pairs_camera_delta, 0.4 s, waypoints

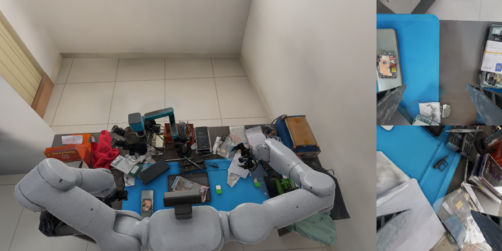R 266 183 1277, -48 26 84, -44 -90 3, 82. L -350 361 1107, 1 55 83, -100 7 -3, 82. Camera 1244, -1 -56 -83

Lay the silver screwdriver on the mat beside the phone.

R: position x=-110 y=-14 z=+17 rotation rx=+11.3 ry=-10.4 rz=-37.6 | L: position x=+0 y=+0 z=+0 grip=+1
